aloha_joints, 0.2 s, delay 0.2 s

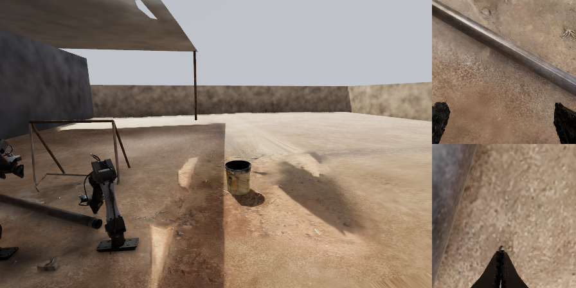R joints 33 105 71 -47 -12 -48, 285 -71 48, 2 25 -97, 99 -13 -2, 3. L joints 12 78 101 -85 6 10, 273 344 317, 48 0 -88, 2 -100 1, 94. Camera -1023 -695 785, 97 -12 -23, -12 -99 0
[0.217, 1.353, 1.761, -1.490, 0.109, 0.167, 1.00, 0.579, 1.840, 1.242, -0.814, -0.205, -0.846, 0.03]

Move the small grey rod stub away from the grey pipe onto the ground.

[0.217, 1.353, 1.761, -1.490, 0.109, 0.167, 1.00, 0.242, 1.822, 1.348, -0.821, -0.199, -0.663, 0.00]
